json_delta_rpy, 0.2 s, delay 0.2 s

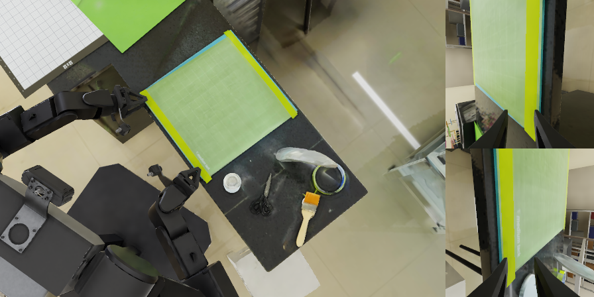R 298 -159 36, 83 -5 -55, 53 -20 82, 27. L 394 100 34, 63 -55 -55, -54 20 -82, 27. Camera 210 -319 1288, 15 10 -98, 54 -84 0

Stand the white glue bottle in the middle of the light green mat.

{"right": {"position": {"x": -7.3, "y": 3.3, "z": 0.0}, "rotation": {"roll": 0.2, "pitch": 0.2, "yaw": 0.0}, "grip": 0.28}, "left": {"position": {"x": -5.6, "y": 2.3, "z": 1.9}, "rotation": {"roll": -0.2, "pitch": 0.1, "yaw": 0.0}, "grip": 0.28}}
